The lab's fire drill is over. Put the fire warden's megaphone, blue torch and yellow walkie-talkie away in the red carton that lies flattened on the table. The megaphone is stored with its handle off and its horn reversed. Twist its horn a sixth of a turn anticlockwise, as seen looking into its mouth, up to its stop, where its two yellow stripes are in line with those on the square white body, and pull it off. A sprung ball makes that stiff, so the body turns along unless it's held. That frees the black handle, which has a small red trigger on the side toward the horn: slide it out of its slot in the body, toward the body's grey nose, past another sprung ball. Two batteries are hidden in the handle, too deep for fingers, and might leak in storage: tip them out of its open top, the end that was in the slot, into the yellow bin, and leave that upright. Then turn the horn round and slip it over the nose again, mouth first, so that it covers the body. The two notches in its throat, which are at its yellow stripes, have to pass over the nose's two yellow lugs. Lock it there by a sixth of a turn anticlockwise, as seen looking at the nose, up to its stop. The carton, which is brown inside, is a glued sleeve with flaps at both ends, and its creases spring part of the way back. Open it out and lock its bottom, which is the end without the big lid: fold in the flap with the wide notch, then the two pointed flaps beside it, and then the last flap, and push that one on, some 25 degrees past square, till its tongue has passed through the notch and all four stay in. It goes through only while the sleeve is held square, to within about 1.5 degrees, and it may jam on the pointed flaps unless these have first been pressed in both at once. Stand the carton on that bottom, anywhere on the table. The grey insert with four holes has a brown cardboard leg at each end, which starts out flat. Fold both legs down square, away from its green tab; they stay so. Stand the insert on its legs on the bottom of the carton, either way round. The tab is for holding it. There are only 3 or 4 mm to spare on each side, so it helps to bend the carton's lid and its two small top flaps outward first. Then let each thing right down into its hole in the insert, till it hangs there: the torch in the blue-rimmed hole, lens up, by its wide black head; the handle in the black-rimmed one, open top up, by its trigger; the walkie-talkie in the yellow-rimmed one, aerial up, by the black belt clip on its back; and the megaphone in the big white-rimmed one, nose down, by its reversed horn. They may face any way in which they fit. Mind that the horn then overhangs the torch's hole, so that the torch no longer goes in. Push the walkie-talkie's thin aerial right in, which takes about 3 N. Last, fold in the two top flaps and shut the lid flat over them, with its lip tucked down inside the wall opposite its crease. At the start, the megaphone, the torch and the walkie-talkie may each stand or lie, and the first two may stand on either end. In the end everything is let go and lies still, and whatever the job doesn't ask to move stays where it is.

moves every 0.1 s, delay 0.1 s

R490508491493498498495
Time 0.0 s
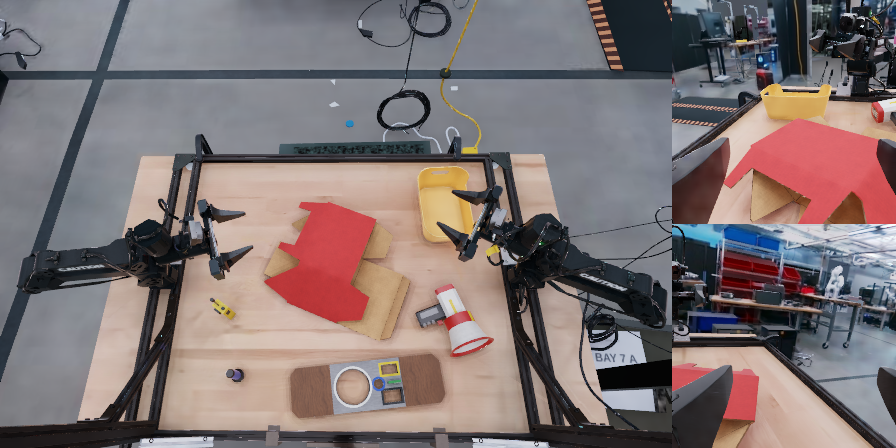C566 R558707352411491545546487588080 L447713341596503529529505404080

R481515482486496496495
R485512486489497497500
R485511486488498498495
R479516480485496497495
R485511485489497498500
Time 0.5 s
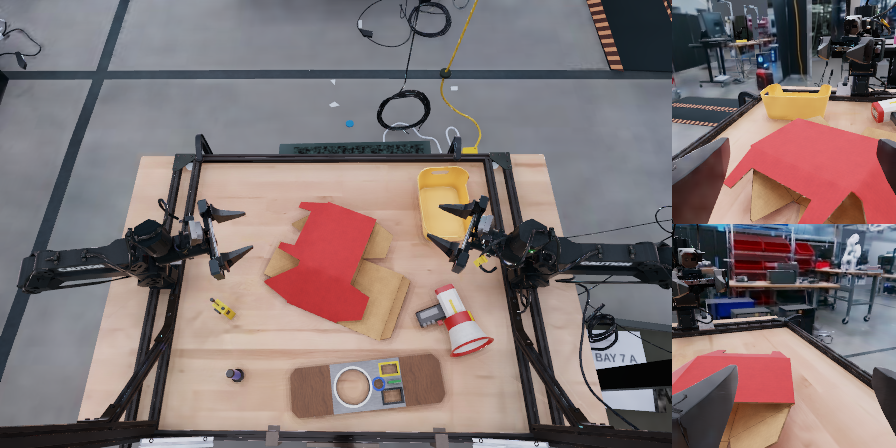C566 R551712345409503541541501591073 L447713341596503529529505404080

R485511487489497498494
R480517482487496496494
R484513485489496497500
R484513486488497497494
R480517482486496496495
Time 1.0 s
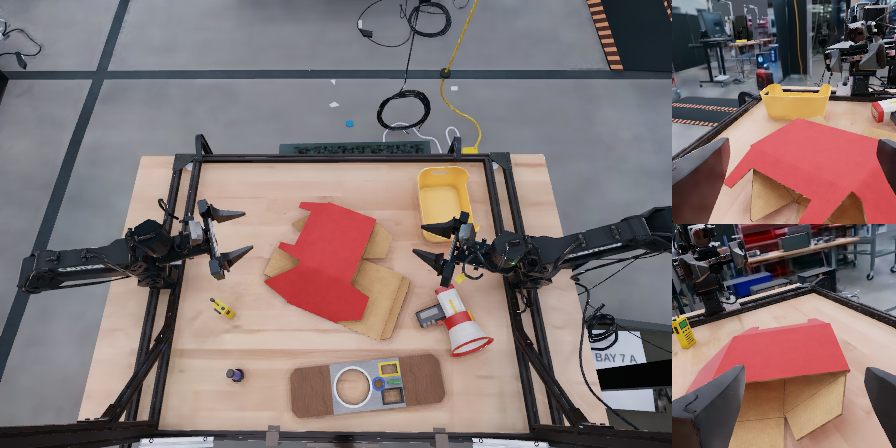C566 R543719338408516535537518591065 L447713341596503529529505404080

R484513484489497497500
R485513485488497497494
R480516480486495496494
R484513485489497497500
R484513484489496497494
